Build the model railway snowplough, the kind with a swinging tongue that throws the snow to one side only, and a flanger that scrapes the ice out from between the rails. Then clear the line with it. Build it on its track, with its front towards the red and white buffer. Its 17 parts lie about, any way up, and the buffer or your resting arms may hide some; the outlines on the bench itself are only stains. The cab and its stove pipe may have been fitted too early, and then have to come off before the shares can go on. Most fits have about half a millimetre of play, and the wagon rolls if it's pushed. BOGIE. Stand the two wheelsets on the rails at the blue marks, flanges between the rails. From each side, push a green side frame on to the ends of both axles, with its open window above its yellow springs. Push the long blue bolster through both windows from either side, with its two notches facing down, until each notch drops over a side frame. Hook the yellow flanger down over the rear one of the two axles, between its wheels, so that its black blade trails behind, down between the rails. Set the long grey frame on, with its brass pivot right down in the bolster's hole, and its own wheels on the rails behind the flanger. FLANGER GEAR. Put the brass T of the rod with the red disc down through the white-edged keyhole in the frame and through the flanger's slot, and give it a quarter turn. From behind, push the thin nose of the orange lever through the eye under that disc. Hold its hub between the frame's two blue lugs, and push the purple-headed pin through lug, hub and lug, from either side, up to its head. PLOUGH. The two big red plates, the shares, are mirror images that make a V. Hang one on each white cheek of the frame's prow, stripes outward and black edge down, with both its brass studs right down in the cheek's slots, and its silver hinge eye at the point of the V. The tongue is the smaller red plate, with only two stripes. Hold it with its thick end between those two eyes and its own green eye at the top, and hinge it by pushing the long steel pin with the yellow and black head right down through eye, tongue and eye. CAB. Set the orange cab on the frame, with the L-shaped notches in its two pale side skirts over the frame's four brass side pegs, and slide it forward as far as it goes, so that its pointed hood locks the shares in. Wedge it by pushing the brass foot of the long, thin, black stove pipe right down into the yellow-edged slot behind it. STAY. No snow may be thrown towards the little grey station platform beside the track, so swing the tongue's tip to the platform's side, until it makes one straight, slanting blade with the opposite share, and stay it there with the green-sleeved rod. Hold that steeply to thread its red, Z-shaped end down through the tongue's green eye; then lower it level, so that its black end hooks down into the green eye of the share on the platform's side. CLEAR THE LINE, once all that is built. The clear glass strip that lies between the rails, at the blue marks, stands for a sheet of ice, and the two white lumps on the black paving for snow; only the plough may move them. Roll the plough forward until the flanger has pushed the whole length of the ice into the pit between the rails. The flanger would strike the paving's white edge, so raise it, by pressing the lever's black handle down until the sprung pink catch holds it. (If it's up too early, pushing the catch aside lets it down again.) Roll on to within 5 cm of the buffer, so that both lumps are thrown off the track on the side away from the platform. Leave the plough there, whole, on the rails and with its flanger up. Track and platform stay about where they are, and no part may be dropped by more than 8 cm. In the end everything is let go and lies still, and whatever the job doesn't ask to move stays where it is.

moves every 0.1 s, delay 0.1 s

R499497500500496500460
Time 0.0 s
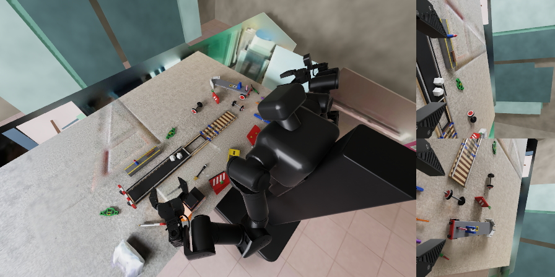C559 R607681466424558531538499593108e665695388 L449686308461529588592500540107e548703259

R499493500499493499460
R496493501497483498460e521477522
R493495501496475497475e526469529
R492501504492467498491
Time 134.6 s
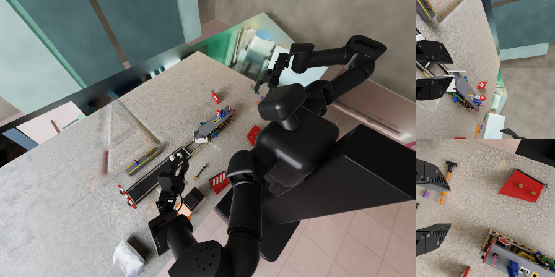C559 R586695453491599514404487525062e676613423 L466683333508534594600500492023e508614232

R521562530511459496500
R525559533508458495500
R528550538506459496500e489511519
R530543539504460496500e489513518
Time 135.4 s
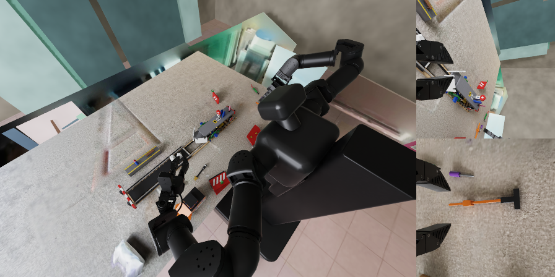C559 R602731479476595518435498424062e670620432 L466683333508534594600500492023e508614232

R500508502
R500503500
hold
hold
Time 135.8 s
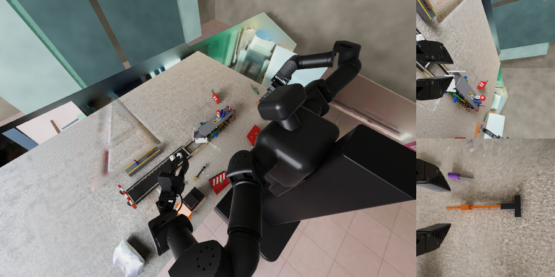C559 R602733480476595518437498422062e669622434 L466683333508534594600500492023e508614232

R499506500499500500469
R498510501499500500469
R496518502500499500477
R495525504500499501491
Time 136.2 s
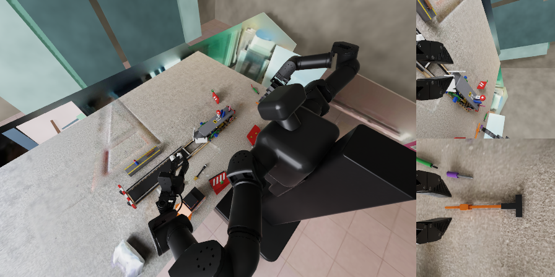C559 R601736481475595517437498422036e668624435 L466683333508534594600500492023e508614232

R496524501
R497519501
R497514501
R498512501
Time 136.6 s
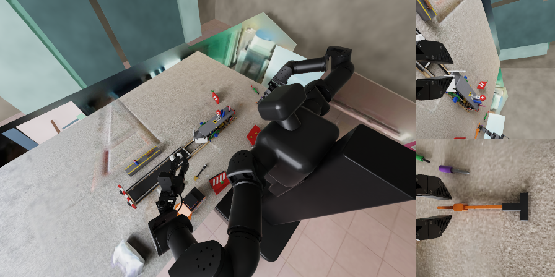C559 R599744482474595517438497422031e667630437 L466683333508534594600500492023e508614232

R500507501
R500503501
R501501501
hold
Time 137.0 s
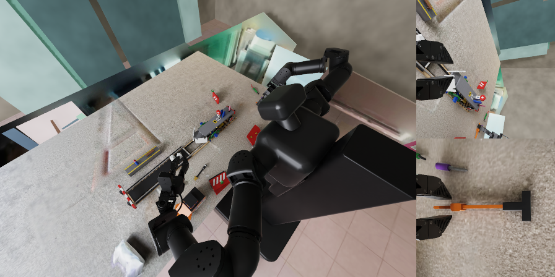C559 R599747483474595517438497422031e666632438 L466683333508534594600500492023e508614232

R501500500500500499469
R501501500500500499469
R499500500500500500479
R499500500500500500494
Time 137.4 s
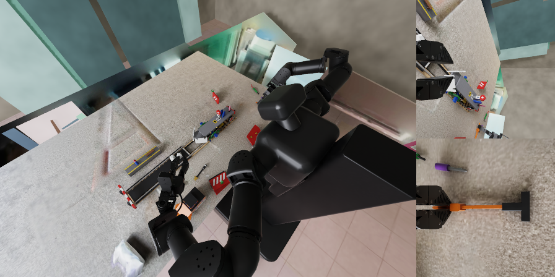C559 R599747483475595517438498422006e666632438 L466683333508534594600500492023e508614232

R499500500500500500494
R500500500500500500494
R500494500 L502500505501499499512
R500488500 L505499510502498499512
R495474500501498502494 L511499522504495497509
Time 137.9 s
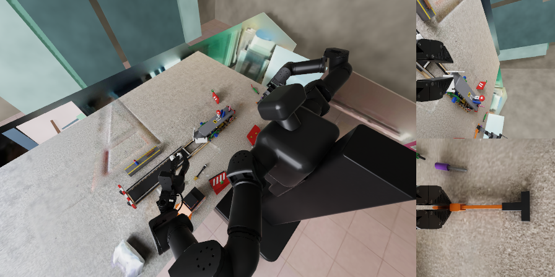C559 R599746482475595516438497422006e666631438 L467683335507533594600499493029e508614232

R490463499502496503494 L515500532506493495500
R474455493505490508494 L524502545507491492500
R459451487506484513494 L528503554507489490500
R452452482507480516494 L533503560506491488500
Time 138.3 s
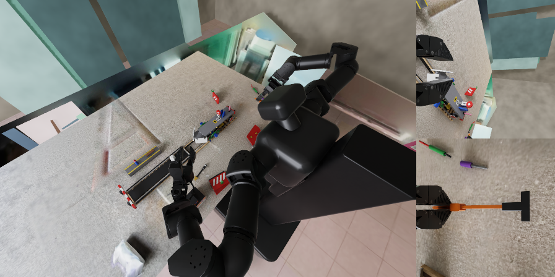C559 R591731480465592517447495415006e669624435 L473683350496525597600492506035e503619233

R449453482508479517494e505478488 L533503561505491488500
R449457479508479517494e503484492 L533503562504492488500
R448460478508478517494 L534504562502494487500
R446462476508477517494 L533503562500495488500
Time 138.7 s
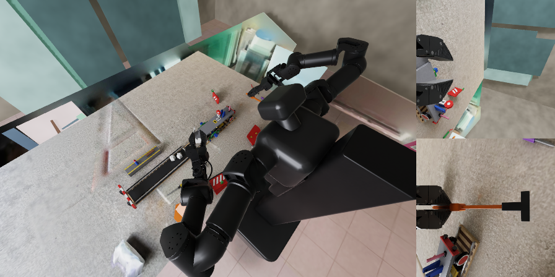C559 R569712472438578511477496403006e671618431 L485686376486521597595474520035e487636241

R445461477508477518494 L532502563499496488500
R443461476507477519494 L531502564498497489500
R442461478507477519494 L530503563497498491500
R442462478508477519494e482532522 L528504563495499492500
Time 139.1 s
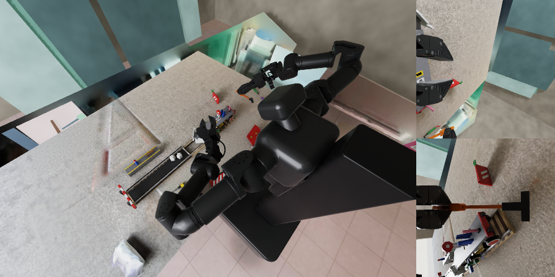C559 R546696462419559494512506401006e669624434 L497688402483528595587459528035e471660265

R441461478508477519494e476541523 L527504563494500492500e497545573
R444465477507477518494 L526503564494501494500e506538572
R443463478507478520494 L523507563493501494500
R452467483506482517494 L521508562492503496500
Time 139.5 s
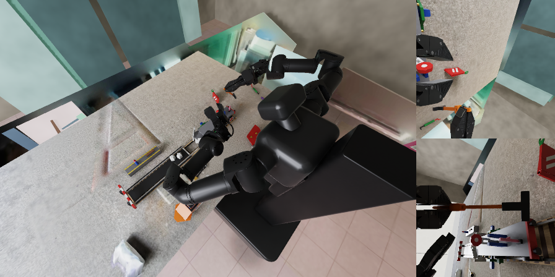C559 R523682452412538470541524412006e658641443 L510691428488539591582453531035e469676296

R460474486505485513494e459547510 L519507561492503497500
R473481492504490509494e469533505 L513507551494502499500e517506551
R483487495501495507494 L509508541496502500500e517506538
R493495499500498503494 L503510526497501499500
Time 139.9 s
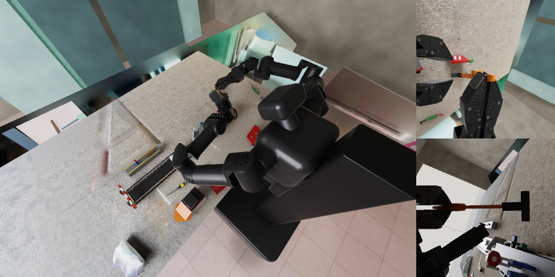C559 R508673447414526455552537423006e645657448 L519694451494548588582453532035e474679320

R498497500 L501507516
L498503507
L500502502
hold
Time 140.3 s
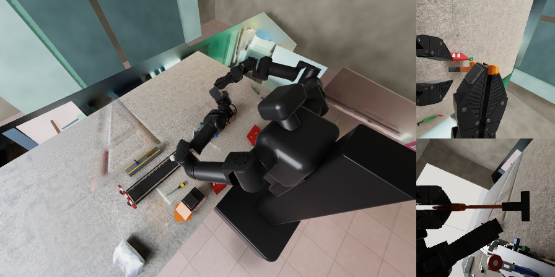C559 R507672447414524454552538423006e643659448 L519696456495549587582452532035e477679326

hold
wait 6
L500503504499500500494
L500505507499500500494
L500509513
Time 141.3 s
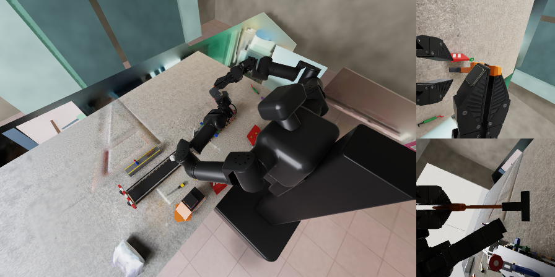C559 R507672447415524454552538423006e643659448 L519697457495550586582453532032e478679327

L499513518
L499512517
L497510513
L498507510
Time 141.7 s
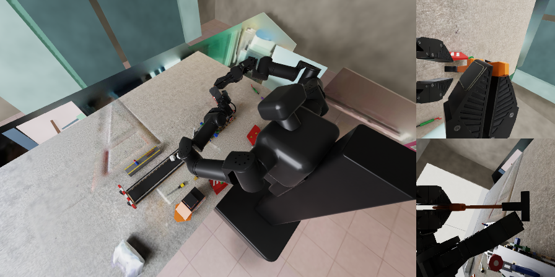C559 R507672447415524454552538423006e643659448 L519702464495550586582453532029e480680331

L498506509
L499503505
L499501501
hold
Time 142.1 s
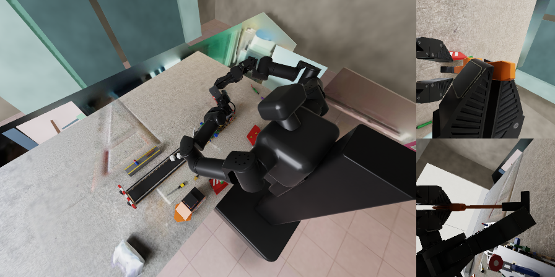C559 R507672447415524454552538423006e643659448 L519704467495550586582453533029e482680333

hold
L499500500500500500471
L499500501500500500471
L499500501500500500481
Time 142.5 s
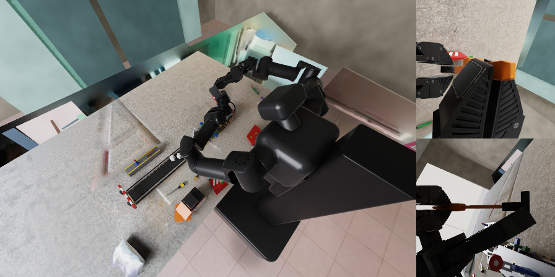C559 R507672447414524454552538423006e643659448 L519704467495550586582453532016e482680333

L499500500500500500489
L499500500500500500489
L500500500500500500489
R500500500500500500540
R500500500500500500540
R505499502500500500535
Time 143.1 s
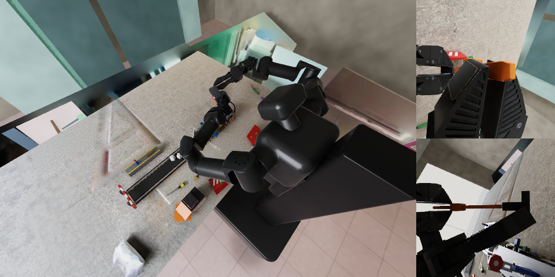C559 R507672447414524454552538423021e643659448 L519704467495550586582453532012e482680333

R509497505500500500517
R519496511500500499506
R527495515
R528493520 L501494500
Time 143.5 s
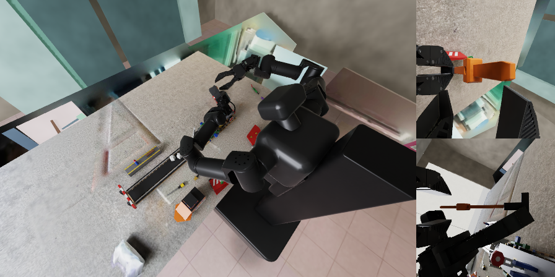C559 R513669449415524453552538424047e647656447 L519704467495550586582453532012e482680333

R526491521 L501488500501500498490
R528493533495506493500 L513476500506499488490
R532497543491511488500 L523470498510499479490
R540511546489516482500 L541482495514499466490
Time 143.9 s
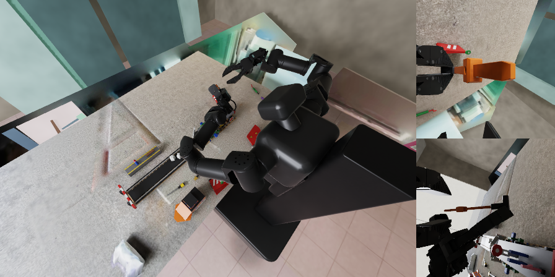C559 R525666460414527456551530419047e654648445 L522697467500546589576442530012e484683332

R546525545487520477500 L550493495518498457490
R550538536488523474500 L555519492517499454490
R550545528490525474500 L552532492517499454490
R552549520492526474500 L535546493510498467490e559537479
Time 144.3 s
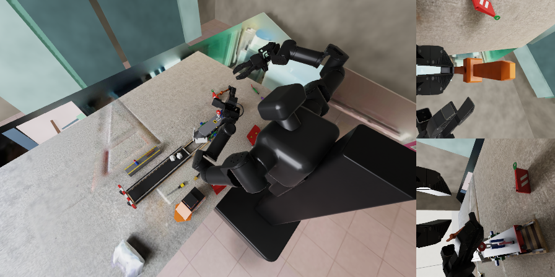C559 R543676477416549477527501404047e662634441 L542694465518513597527404507012e499700325

R554551515494527474500 L521549495505498480490e543522486
R556550511495528475500e507461485 L507535499502498490490
R556548509496529477500e503466488 L504525499499500497490
R559547511496528478500 L502509500
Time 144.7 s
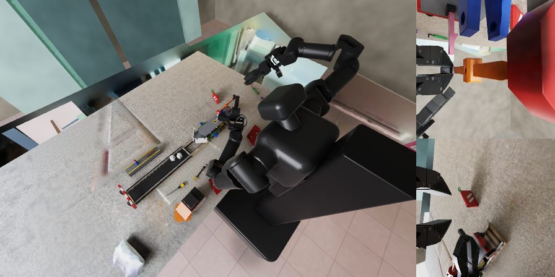C559 R565695485434575504483490402047e667620435 L550709464518500598501400500012e515709319

R559545511496527481500 L501503500
R560542516496526483500
R560540518494524484500
R557540520494522486500 Le493497504
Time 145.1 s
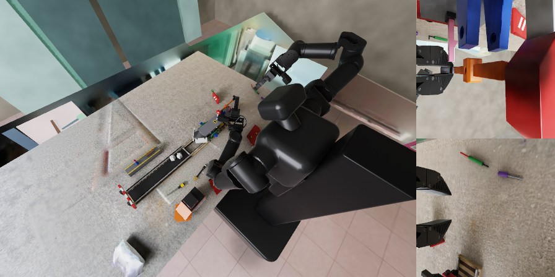C559 R589713491461590521444495417047e667616434 L550711464519500598501400500012e515709319

R553541519494519488500e491511512 Le491496504
R542539511495513491500e492511510
R532537505496509493500
R518528500497505497500
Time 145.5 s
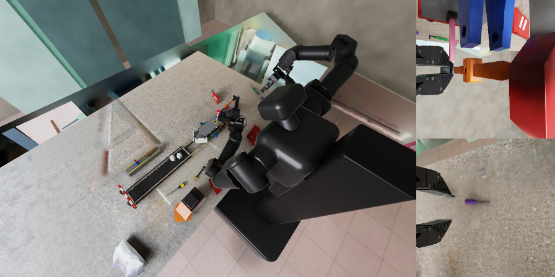C559 R608727498480596522425499433047e664620437 L551711464519500598501400500012e513708320

R511520497498502498500
R505511498
R503506498 Le494497503
R502503499 Le495497503
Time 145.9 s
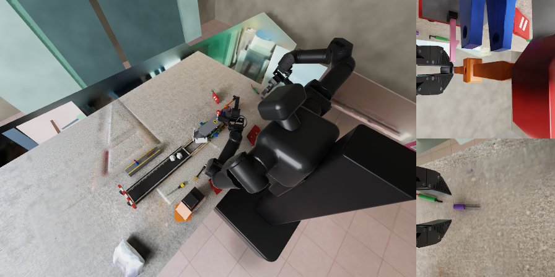C559 R611733498482596520423499436047e664623439 L551711464519500598500400500012e513708320

R502502499
R502502499
R502502499
R502502499
R501502500
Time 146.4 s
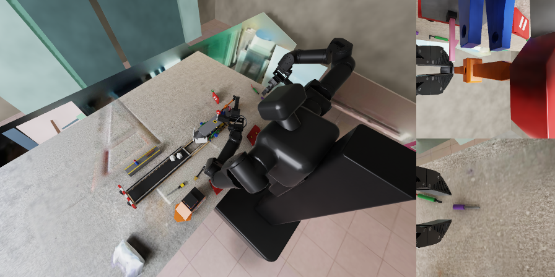C559 R611734498483596520423500436047e664623439 L551711464519500598500400500012e512708321

R501501500
hold
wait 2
R499504501501501501491
R499509502501501501491
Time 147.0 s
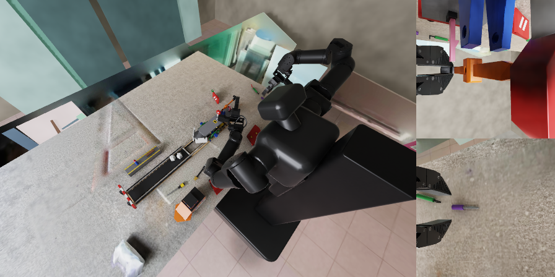C559 R612734498483596521423500436046e664624439 L551711464519500598500400500012e512708321

R498518502501502501493
R495525505501503501500
R497524502
R496518503
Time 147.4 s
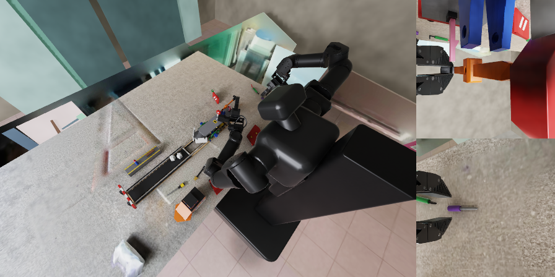C559 R611742500482596523421500438038e664629440 L551711464519500598500400500012e512708321

R496513503
R496511502
R498506501
R499502500
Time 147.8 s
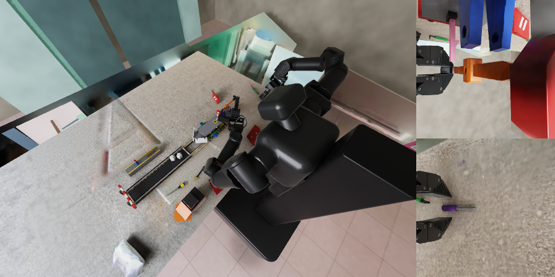C559 R610747501482596522421500438038e663634441 L551711464519500598500400500012e512708321

hold
hold
R499500500500501501461
R499501500500501501461
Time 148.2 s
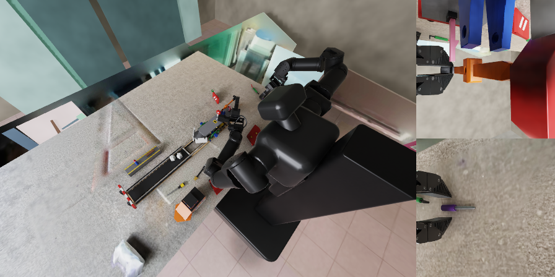C559 R609747501482596522421500439032e663635441 L551711464519500598500400500012e512708321

R501501500500500500473
R500500500500500500488
R500500500500500500488
R500500500500500500488
R500494500
R500488500
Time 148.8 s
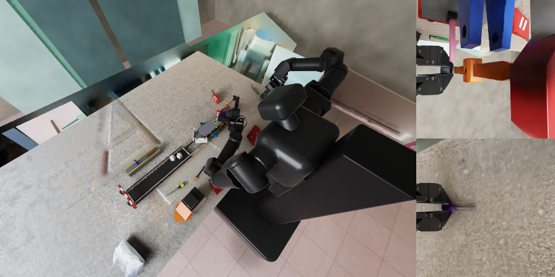C559 R609747501482596522421499439012e663634441 L551711464519500598500400500012e512708321

R493475505501501502490
R485465509501501504490
R465459513501503513490
R447459515501505522490
